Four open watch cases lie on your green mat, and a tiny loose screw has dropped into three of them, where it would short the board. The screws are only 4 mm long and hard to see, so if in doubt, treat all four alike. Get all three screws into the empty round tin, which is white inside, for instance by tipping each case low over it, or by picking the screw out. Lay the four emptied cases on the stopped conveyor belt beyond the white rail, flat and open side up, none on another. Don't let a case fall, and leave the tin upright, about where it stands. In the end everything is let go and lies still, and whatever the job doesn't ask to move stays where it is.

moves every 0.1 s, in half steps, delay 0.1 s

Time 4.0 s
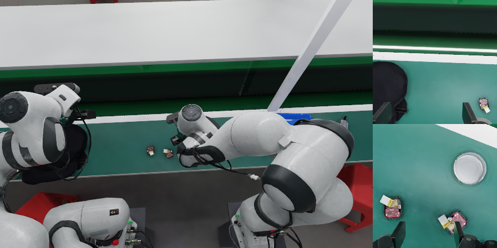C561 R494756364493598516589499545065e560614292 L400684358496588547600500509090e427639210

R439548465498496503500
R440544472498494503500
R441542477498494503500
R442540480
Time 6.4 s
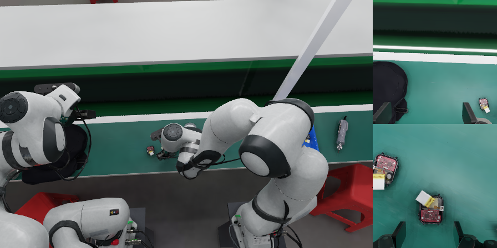C561 R478771355491599515586500550065e551621310 L400684358496588547600500509090e427639210

hold
R499514506
R495530511500504500500
R492540514
R488546511499506502500
R487536506
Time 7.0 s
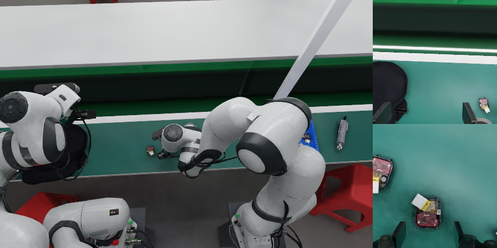C561 R479774357492598516587500549065e550622312 L400684358496588547600500509090e427639210

R489524503
R492510502498502499492
R493502503500500500492
R496498502500500500486
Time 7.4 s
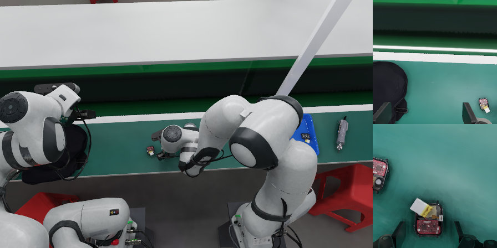C561 R477778357491598515588500548058e547624315 L400684358496588547600500509090e427639210

R499498502501500498493
R500500500501500498488
R501500498501500498493
R503500499501500498490
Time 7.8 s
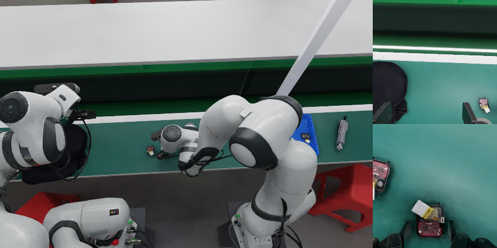C561 R477777357491598515588500548046e547625316 L400684358496588547600500509090e427639210

R503500502501500498495
R503500502501500498493
hold
R502500501500500500493
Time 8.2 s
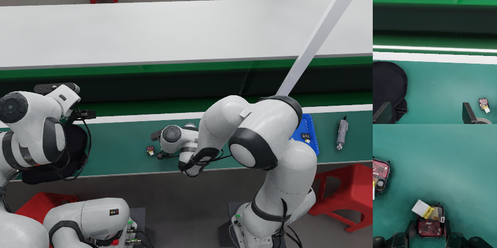C561 R477777357491598516588500548039e547625315 L400684358496588547600500509090e427639210

hold
R502502501498500499493
R500502500498500499495
R502502501498500499492
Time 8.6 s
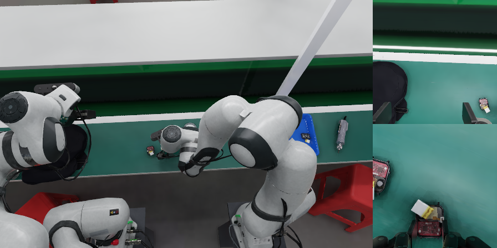C561 R477777357491598516588500548035e547625315 L400684358496588547600500509090e427639210

R502502501498500499492
R500488500500500500485
R500474500500500500485
R503452502500504500485
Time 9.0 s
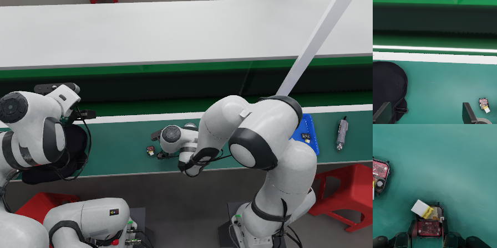C561 R477777357492598516588500548035e547624315 L400684358496588547600500509090e427639210

R505430503
R520430517502514501490
R533438530503526499490
R546456540503538499490
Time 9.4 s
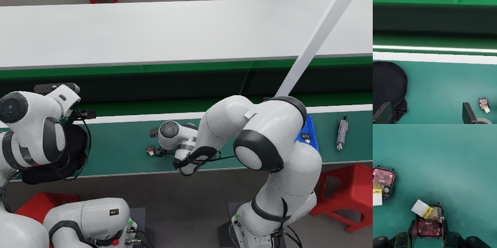C561 R477771360493599515591501541035e550622313 L400684358496588547600500509090e427639210

R549472542503546499490
R548482544502550501490
R547484546502552501490
R543484548502554501490
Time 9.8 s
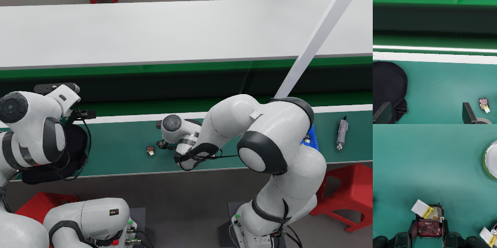C561 R483770367497599516598500519035e552621312 L400684358496588547600500509090e427639210

R540484549502554501490
R537484547502554501490
R534486544502554501490
R532488543502554501490
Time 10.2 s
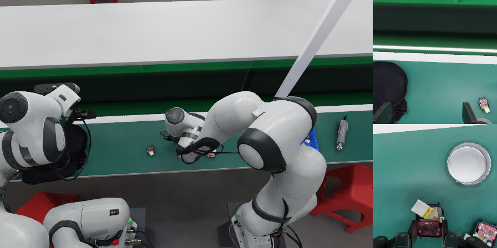C561 R490769375502598517600499492035e552621313 L400684358496588547600500509090e427639210

R530490542499554502490
R529494541499556502490
R527496543499554502490
R527500543499554502490
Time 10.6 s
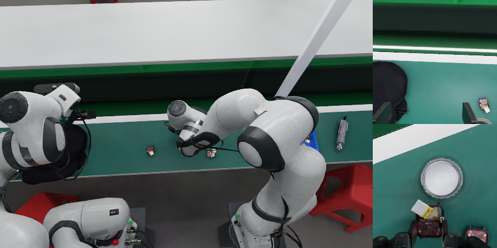C561 R496767382508598517593499465035e553622314 L400684358496588547600500509090e427639210

R526504542498554503490
R525506544498554503490
R525506544498554503490
R524506545499554502490
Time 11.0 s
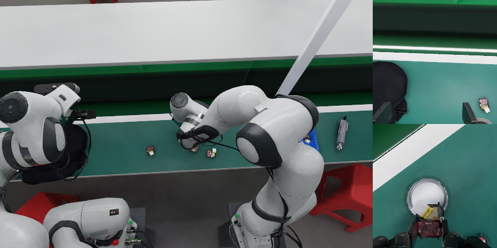C561 R502767389512598514580499441035e553623316 L400684358496588547600500509090e427639210

R522504544499554502490
R520504543504554498490
R519502542507552493490
R510502530506536494490
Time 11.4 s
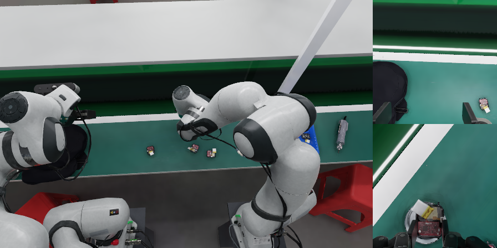C561 R507767396517598512561499421035e552624318 L400684358496588547600500509090e427639210

R506502525510528487490
R509502524513524482490
R507504519515518476490
R502506515516510475490
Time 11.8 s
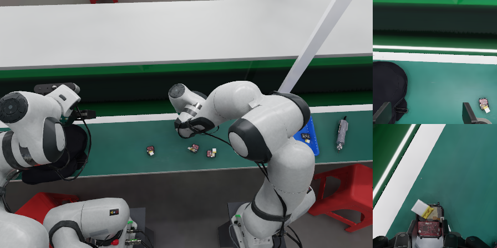C561 R509767399526595514549499413035e548626319 L400684358496588547600500509090e427639210

R497510512517504473490
R498512511517502473490
R498514511517500473490
R498514511517500473490
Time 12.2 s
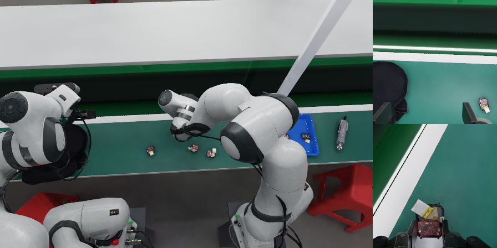C561 R510768399540589520548499412035e543629320 L400684358496588547600500509090e427639210

R498512511517500473490
R497510512517500473490
R497506512517500473490
R497502512517498473490
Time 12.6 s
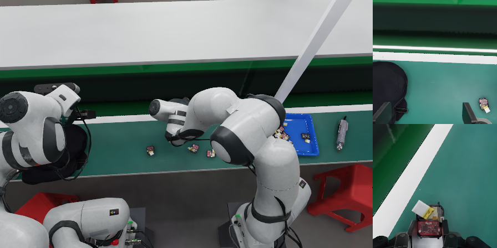C561 R510769399552581527547499412035e537632320 L400684358496588547600500509090e427639210

R497500512518498471490
R498498511518498471490
R496498510518498471490
R496498510517498473490
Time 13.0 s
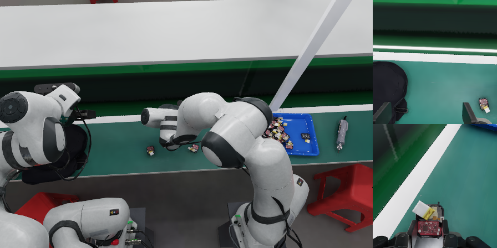C561 R510769399563570533547499412035e530636320 L400684358496588547600500509090e427639210

R495496511519498469490
R497496512518500467490
R495496511520498463490
R493498512522498462490
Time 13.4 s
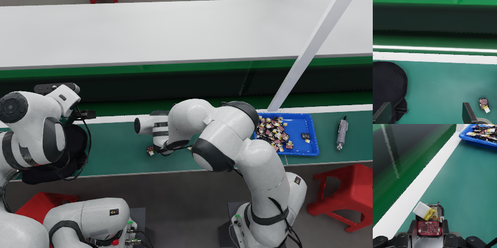C561 R510767399574556538547498412035e523642319 L400684358496588547600500509090e427639210

R493502512519498469490
R493504512515498476490
R496504514508498486490
R500500514506498494490
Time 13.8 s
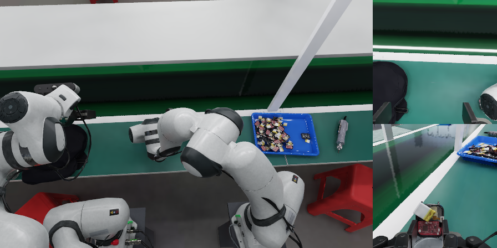C561 R509768398580542542547498412035e516649318 L400684358496588547600500509090e427639210

R502496513
R503494511
R502494508
R502496504
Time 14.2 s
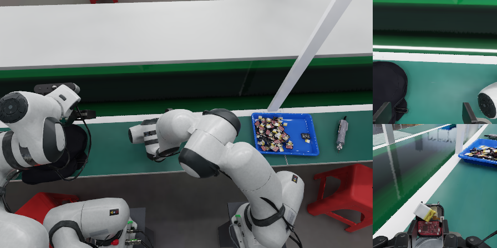C561 R509767400581541543547499412035e515650318 L400684358496588547600500509090e427639210

hold
hold
hold
hold
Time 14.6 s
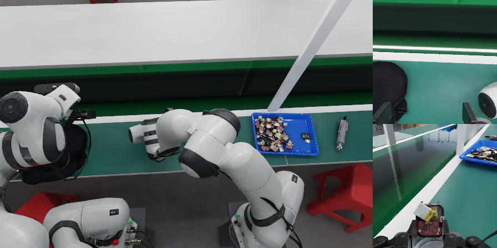C561 R509767400581540543547500412035e515650318 L400684358496588547600500509090e427639210

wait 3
R503494499497496505490
R503486499495492508490
R513480510488482519490
R523472519480474528490
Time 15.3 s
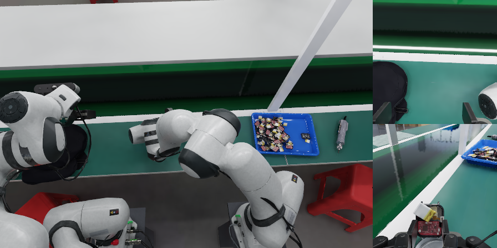C561 R508767402578542546551500414035e518648318 L400684358496588547600500509090e427639210

R547472534473468535490
R566472546468466537490
R561476531473476528490
R563480532473476525490
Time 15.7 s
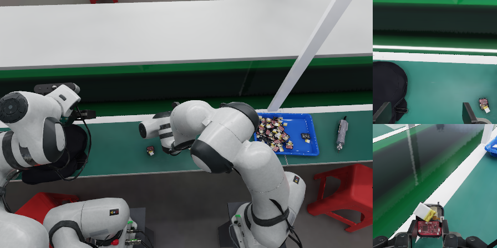C561 R514766410563559551563501422035e528638318 L400684358496588547600500509090e427639210

R556486535471472524490
R536492525477474519490
R543490536476474520490
R548488544472470523490
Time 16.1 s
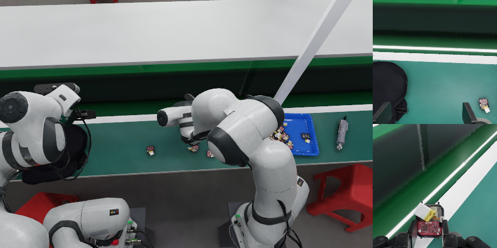C561 R522766416550571550571500430035e539631320 L400684358496588547600500509090e427639210

R536486537477474519490
R545484545476474520490
R548488548473472521490
R534488536478476517490
